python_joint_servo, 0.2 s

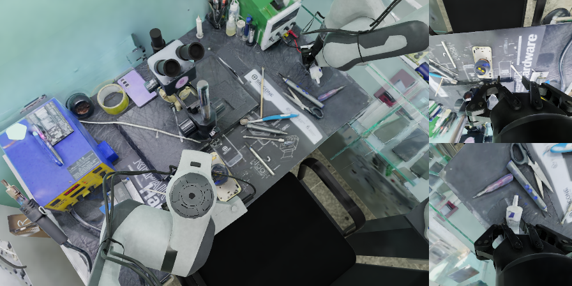R joints 7 31 -5 -115 4 147 27, 609 -456 33, 2 1 -100, 49 87 2, 40. L joints -48 14 9 -130 10 154 -51, 456 123 127, 20 -1 -98, -3 100 -2, 62. Camera 305 140 937, 27 -17 -95, -54 -84 0
right.servo_j([0.118, 0.549, -0.092, -2.010, 0.076, 2.573, 0.469])
right.gripper.move(0.040)
left.servo_j([-0.846, 0.236, 0.159, -2.275, 0.170, 2.682, -0.891])
left.gripper.move(0.062)

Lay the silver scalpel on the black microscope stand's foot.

right.servo_j([0.133, 0.489, -0.108, -2.034, 0.056, 2.512, 0.486])
right.gripper.move(0.000)
left.servo_j([-0.880, 0.323, 0.136, -2.134, 0.143, 2.585, -0.962])
left.gripper.move(0.055)
